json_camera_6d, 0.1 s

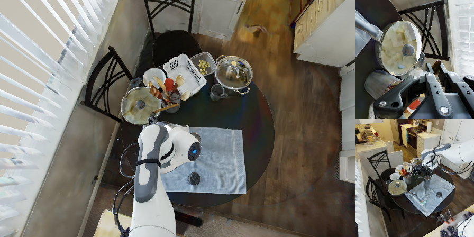R -129 12 884, -56 -29 78, -51 -63 -59, 16. Camera 1228, -1 -26 -96
{"arm": {"position": [-0.129, 0.012, 0.884], "rotation": [-0.661, 0.723, -0.204, -0.506, -0.629, -0.591], "gripper": 0.016}}

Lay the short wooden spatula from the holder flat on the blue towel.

{"arm": {"position": [-0.103, 0.052, 0.880], "rotation": [-0.631, 0.771, -0.086, -0.605, -0.559, -0.568], "gripper": 0.000}}
